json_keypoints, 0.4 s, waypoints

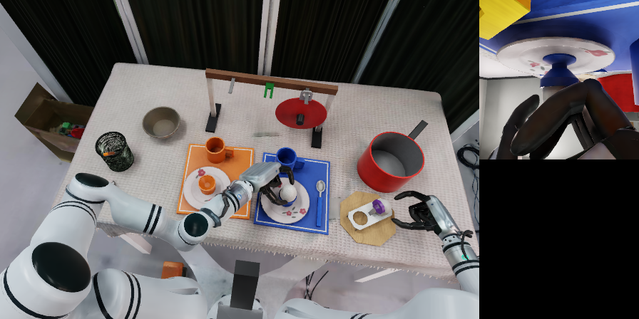R 330 -373 54, 20 95 -25, 98 -21 0, 56, tips -26 92 125, -40 138 137, -37 79 86, -44 88 62, -63 86 55. L 330 -81 70, -19 -85 -49, 97 -23 0, 53, tips 7 88 123, 25 132 144, 24 83 82, 40 84 70, 57 81 61. Camera 5 1 834, 47 7 -88, 15 -99 0
{"right": {"points": [305.5, -486.6, 84.5, 292.6, -365.1, 54.0, 367.3, -381.2, 54.0], "thumb": [-26.2, 92.2, 124.5], "index": [-40.4, 138.1, 137.3], "middle": [-36.9, 78.9, 86.1], "ring": [-44.1, 87.6, 62.0], "little": [-63.3, 85.8, 54.7]}, "left": {"points": [352.9, 20.7, 129.5, 364.9, -89.2, 70.2, 294.1, -72.8, 70.1], "thumb": [6.9, 88.4, 122.7], "index": [25.0, 131.8, 144.0], "middle": [24.2, 83.2, 81.8], "ring": [39.9, 83.9, 69.9], "little": [57.1, 81.4, 60.8]}}

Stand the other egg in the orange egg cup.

{"right": {"points": [308.3, -458.9, 77.8, 293.5, -336.6, 47.2, 374.2, -354.7, 47.9], "thumb": [-26.2, 92.3, 124.4], "index": [-40.4, 137.7, 137.3], "ring": [-44.2, 87.6, 62.0], "little": [-63.3, 85.8, 54.8]}, "left": {"points": [357.8, 42.3, 141.5, 372.9, -68.3, 82.4, 296.0, -50.5, 82.2], "thumb": [6.7, 89.0, 121.9], "index": [25.0, 131.3, 144.0], "middle": [24.1, 83.2, 81.6]}}
